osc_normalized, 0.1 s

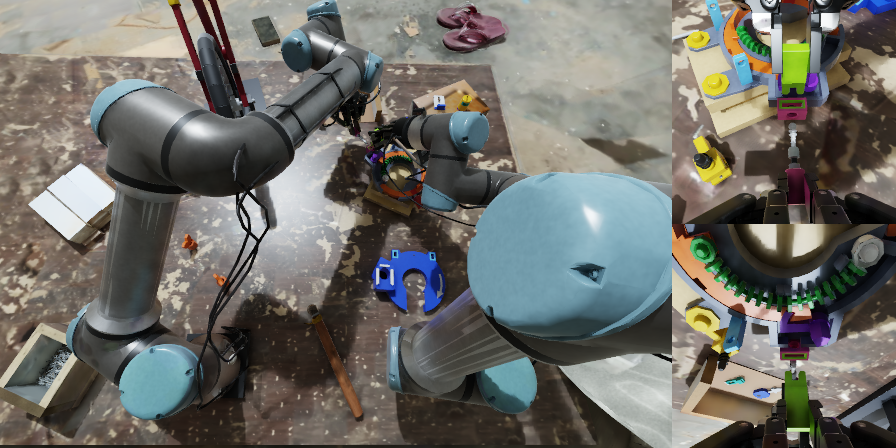R 595 -119 149, 56 44 -70, -61 79 0, 20. L 660 -68 84, -39 -30 -87, -60 80 0, 17. Camera 82 12 780, 36 -3 -93, -1 -100 2

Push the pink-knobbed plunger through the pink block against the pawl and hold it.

[0.000, 0.000, 0.000, 0.000, 0.000, 0.000, 1.00, 0.000, 0.000, 0.000, 0.000, 0.000, 0.000, 1.00]
